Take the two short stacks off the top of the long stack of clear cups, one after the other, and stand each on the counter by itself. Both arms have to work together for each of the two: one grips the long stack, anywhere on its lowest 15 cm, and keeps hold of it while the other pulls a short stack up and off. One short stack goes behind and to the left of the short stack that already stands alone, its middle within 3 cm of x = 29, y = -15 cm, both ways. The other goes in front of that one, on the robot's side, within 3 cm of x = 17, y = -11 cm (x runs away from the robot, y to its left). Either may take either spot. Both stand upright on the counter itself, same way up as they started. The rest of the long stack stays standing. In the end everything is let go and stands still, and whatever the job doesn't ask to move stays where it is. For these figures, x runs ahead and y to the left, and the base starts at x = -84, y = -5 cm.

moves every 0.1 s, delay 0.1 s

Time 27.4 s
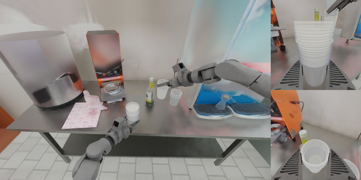C536 R546615417462561570588501547092e614568285 L494657373547531583587500451081e432611221 E500536

R507510511500501499490
R507507512500502499490
R507507513
R507507513
R507507513500502500490
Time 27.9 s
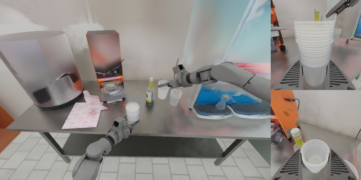C536 R549620422464562570589501546092e611569288 L494657373547531583587500451081e432611221 E500536

R507507513
R506508512
R506507512501501499490
R506507513
R506508512501501499490
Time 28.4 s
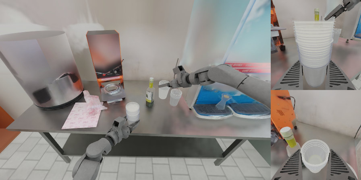C536 R552624428466562571590501543092e607570290 L494657373547531583587500451081e432611221 E500536

R506508512500502499490
R505508512
R505508512
R506508512501501500490
R506508512
